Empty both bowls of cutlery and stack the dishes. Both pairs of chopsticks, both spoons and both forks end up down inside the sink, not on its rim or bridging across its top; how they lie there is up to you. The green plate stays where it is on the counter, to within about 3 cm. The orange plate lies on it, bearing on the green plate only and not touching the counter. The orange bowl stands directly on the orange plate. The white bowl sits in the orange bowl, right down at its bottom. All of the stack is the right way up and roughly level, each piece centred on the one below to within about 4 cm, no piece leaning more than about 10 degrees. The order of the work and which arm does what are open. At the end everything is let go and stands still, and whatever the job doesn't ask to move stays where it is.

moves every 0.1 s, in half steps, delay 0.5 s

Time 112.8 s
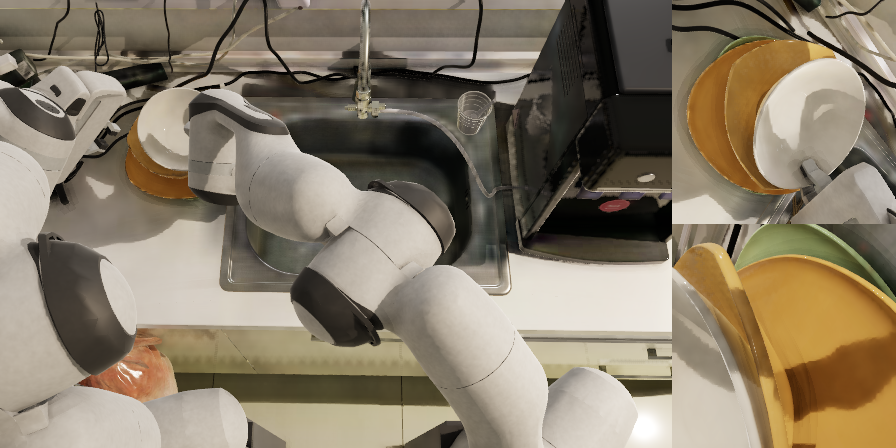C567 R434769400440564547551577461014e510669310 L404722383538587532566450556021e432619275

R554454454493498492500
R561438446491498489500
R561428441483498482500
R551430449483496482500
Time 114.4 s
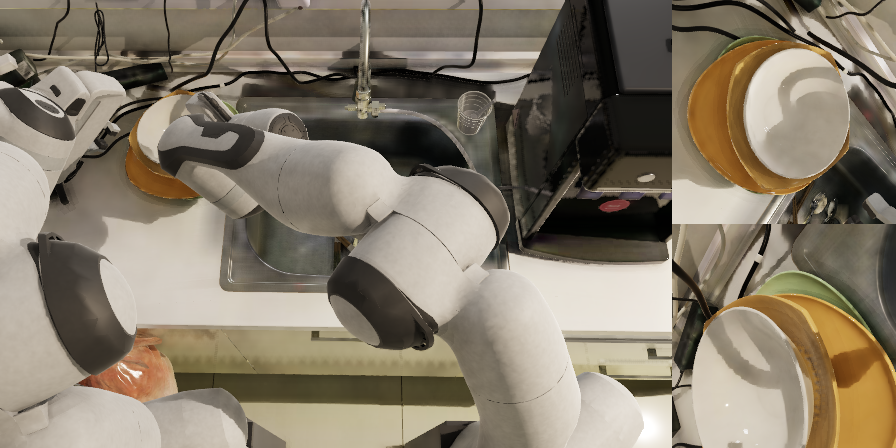C567 R443745395449576540560565453041e521649304 L403722383538587532566450556021e432619275

R512504481497498495500
R508498486
R504494491
R500494496
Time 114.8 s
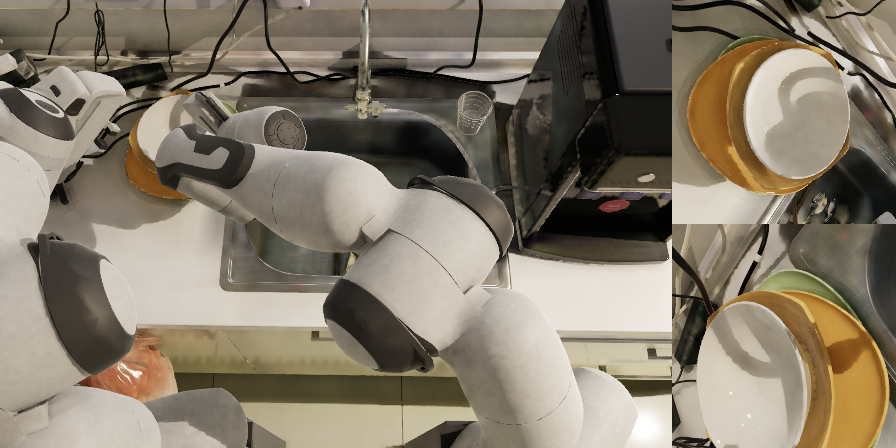C567 R444744393450577539561563452041e520645299 L403722383538587532566450556021e432619275

R497496499
R497500502
R497504502
R497504502
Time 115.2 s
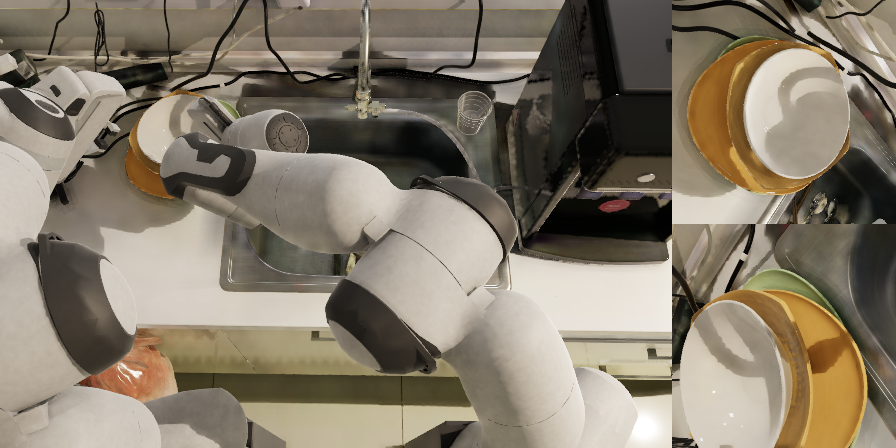C567 R446745391452579538562561451041e521644299 L403722383538587532566450556021e432619275

R497504502
R497504502
R497504502
R497504502
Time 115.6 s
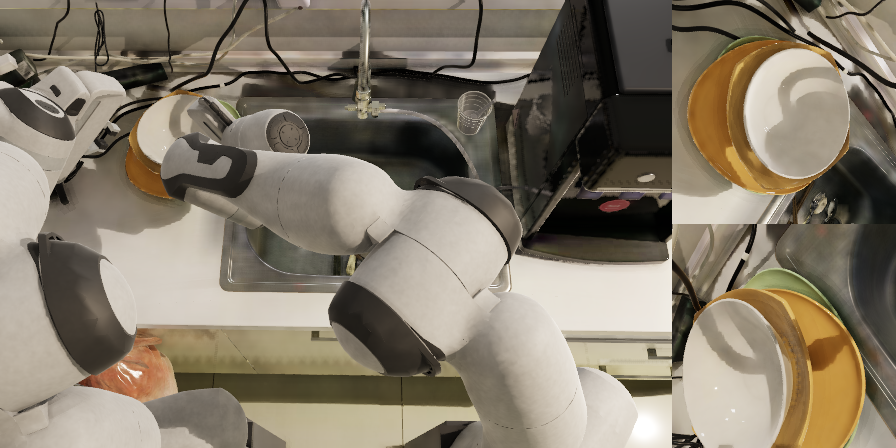C567 R446744390452579537563561452041e521643298 L403722383538587532566450556021e432619275

R497504502
R497504502
R498504504
R498504504
R498504504
R498504504
R498502504
R498500504
R498498504
R496498505
R498498504
R498498504
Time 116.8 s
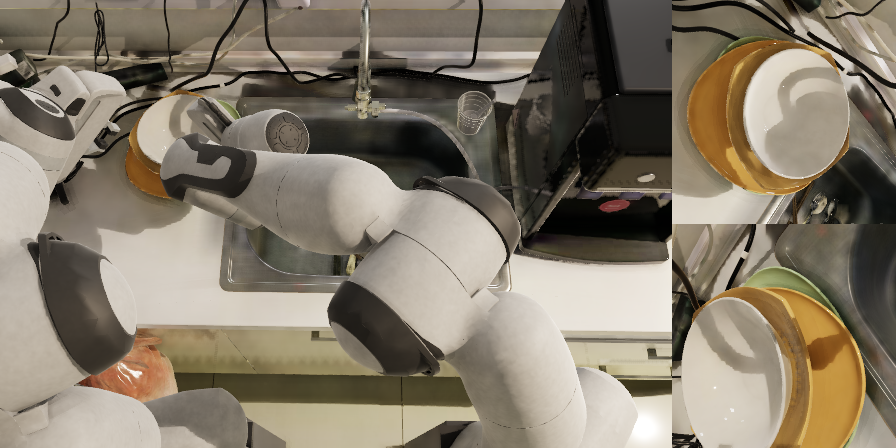C567 R446744390451579537563561452041e521643298 L403722383538587532566450556021e432619275

done
